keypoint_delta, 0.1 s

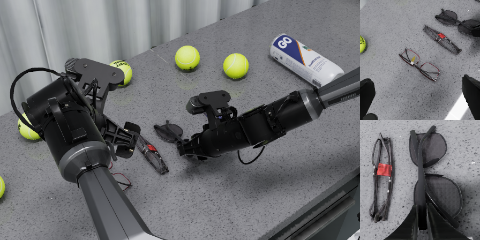R 27 690 671, -49 76 43, 83 25 50, 8. L -140 520 548, 0 78 63, 96 18 -23, 99. Camera 724, 0 67 74, 100 0 0

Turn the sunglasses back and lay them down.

R494502488496482521481475517 L500500500504501499496499501
